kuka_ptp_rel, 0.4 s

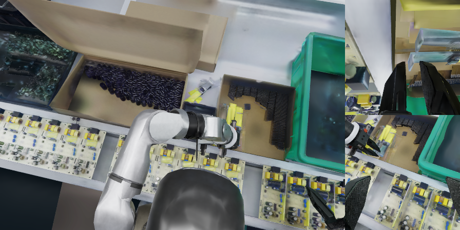R joints 37 -63 -97 -34 64 84 58, 161 -275 249, 72 34 -61, 38 -92 -6, 82. L joints -112 13 -112 16 84 -29 8, 275 -105 55, 14 -45 -88, 99 7 12, 14. Camera 50 34 766, 36 9 -93, 22 -98 -1

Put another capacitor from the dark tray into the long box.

L: PTP_REL {A1 0.23, A2 0.02, A3 0.39, A4 -0.10, A5 0.19, A6 -0.27, A7 -0.26}
L: GRIP(15.2)
